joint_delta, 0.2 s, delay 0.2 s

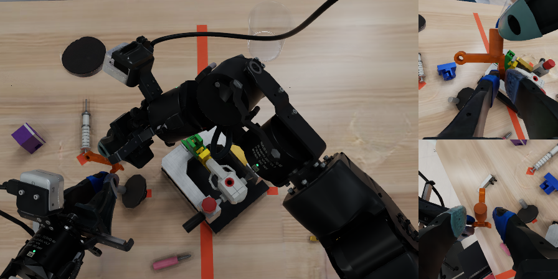R joints 51 5 -48 67 75 5 -72, 315 113 228, -6 75 -65, 66 -46 -60, 28. L joints 26 -15 -8 121 -39 -15 34, 276 119 206, 81 -45 -39, -32 -88 34, 6. Camera 129 -4 816, 30 -1 -95, -4 -100 0

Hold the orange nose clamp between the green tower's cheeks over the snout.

R500487492483491503510472 L500500500500500500500494
